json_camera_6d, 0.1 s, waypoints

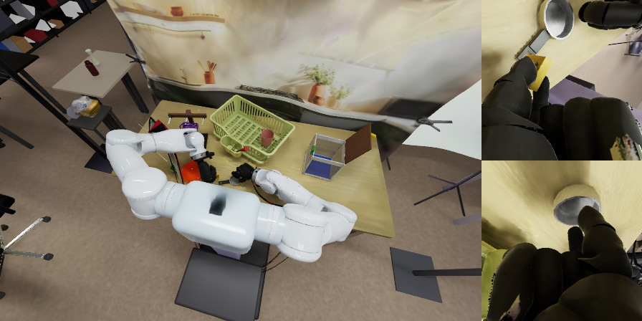R -20 109 1081, -57 64 52, 45 77 -45, 6, tips 23 -134 201, 14 -156 185, -4 -126 111, 10 -126 101, 20 -115 89. L -146 89 1068, 21 30 93, 25 91 -34, 8, tips 19 146 191, 21 157 180, -1 135 104, 16 126 89, 28 121 85. Camera 1042, 0 -52 -86
{"right": {"position": [-0.020, 0.109, 1.081], "rotation": [0.691, 0.022, 0.723, 0.449, 0.770, -0.453], "gripper": 0.006, "thumb": [0.023, -0.134, 0.201], "index": [0.014, -0.156, 0.185], "middle": [-0.004, -0.126, 0.111], "ring": [0.010, -0.126, 0.101], "little": [0.020, -0.115, 0.089]}, "left": {"position": [-0.146, 0.089, 1.068], "rotation": [0.945, -0.306, -0.119, 0.250, 0.905, -0.344], "gripper": 0.008, "thumb": [0.019, 0.146, 0.191], "index": [0.021, 0.157, 0.180], "middle": [-0.001, 0.135, 0.104], "ring": [0.016, 0.126, 0.089], "little": [0.028, 0.121, 0.085]}}

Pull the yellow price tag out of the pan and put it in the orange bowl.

{"right": {"position": [0.012, 0.109, 1.063], "rotation": [0.688, 0.006, 0.725, 0.457, 0.773, -0.440], "gripper": 0.010, "thumb": [0.023, -0.134, 0.201], "index": [0.014, -0.156, 0.185], "middle": [-0.004, -0.126, 0.111], "ring": [0.010, -0.126, 0.101], "little": [0.020, -0.115, 0.089]}, "left": {"position": [-0.159, 0.083, 1.068], "rotation": [0.921, -0.383, -0.072, 0.340, 0.881, -0.329], "gripper": 0.000, "thumb": [0.018, 0.146, 0.191], "index": [0.021, 0.158, 0.180], "middle": [-0.001, 0.135, 0.104], "ring": [0.016, 0.126, 0.089], "little": [0.028, 0.121, 0.085]}}
